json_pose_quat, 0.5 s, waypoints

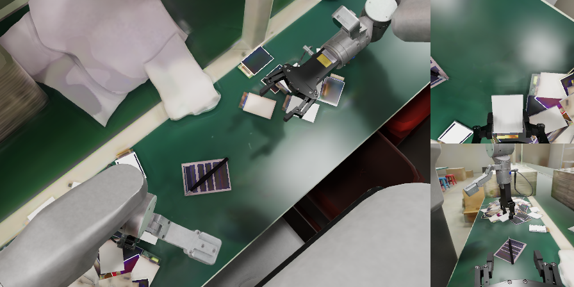R 304 -242 138, 0 100 -9, 100 0 0, 60. L 306 100 50, 6 4 -100, -49 87 0, 43. Camera 138 54 844, 24 -20 -95, -65 -76 0
{"right": {"position": [0.304, -0.242, 0.138], "rotation": [0.478, -0.522, -0.522, -0.476], "gripper": 0.060}, "left": {"position": [0.306, 0.100, 0.050], "rotation": [0.032, -0.253, 0.967, 0.010], "gripper": 0.043}}

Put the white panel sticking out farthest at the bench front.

{"right": {"rotation": [0.477, -0.523, -0.522, -0.476]}, "left": {"position": [0.247, 0.089, 0.044], "rotation": [-0.013, -0.511, 0.859, -0.023], "gripper": 0.039}}
